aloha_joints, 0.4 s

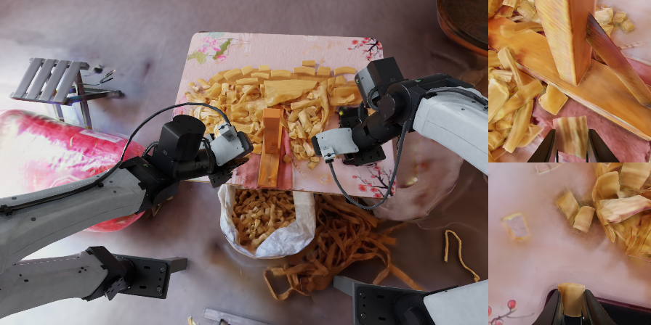R joints 19 106 75 -54 -10 -91, 322 -168 56, 1 18 -98, 94 34 7, 15. L joints -32 87 34 11 19 20, 290 66 66, 42 -65 -63, -86 -51 -5, 21. Camera 90 10 611, 32 8 -94, 11 -99 -5
[-0.558, 1.521, 0.594, 0.195, 0.331, 0.349, 0.22, 0.335, 1.858, 1.307, -0.951, -0.169, -1.588, 0.15]

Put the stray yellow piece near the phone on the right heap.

[-0.365, 1.598, 0.802, -0.045, 0.498, 0.576, 0.19, 0.322, 1.885, 1.417, -0.966, -0.193, -1.398, 0.12]
